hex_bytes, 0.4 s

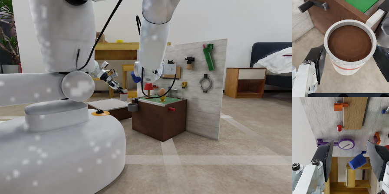R 95 6 893, 27 0 96, 0 100 0, 41. L -163 179 1144, 76 65 -2, -4 1 -100, 57. Camera 448, 0 18 98, 100 0 0

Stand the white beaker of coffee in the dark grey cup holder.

8008008008008008008F6935A6A8AB8217EC802954
